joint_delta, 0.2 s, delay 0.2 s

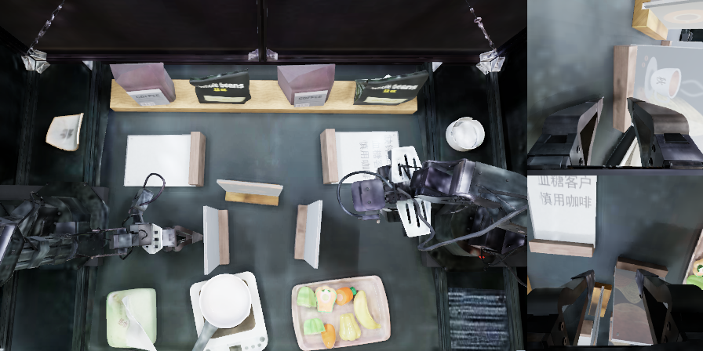R joints -18 -30 37 4 70 -27, 61 -227 195, 0 21 -98, -99 -13 -3, 42. L joints -17 14 77 -23 -57 -90, -27 162 24, 8 -82 -56, 4 -56 83, 27. Camera 3 -1 865, 14 0 -99, 1 -100 0

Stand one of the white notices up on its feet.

R416626493514410001504 L468390535447570534506
